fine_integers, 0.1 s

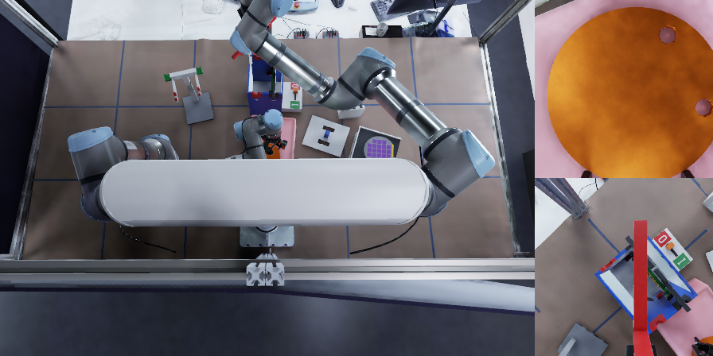R 648 33 535, -1 0 -100, -68 -73 1, 14. L 353 -33 107, 0 0 -100, 48 88 0, 74. Camera -141 -15 1607, 21 1 -98, -1 -100 -1
64804,3276,53501,29191,-11483,-85,1389,35274,-3277,10742,-7695,-30441,-16,7395

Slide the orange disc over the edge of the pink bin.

64796,3278,53515,29189,-11496,-85,0,34352,-3213,10841,-8594,-30200,-17,7397
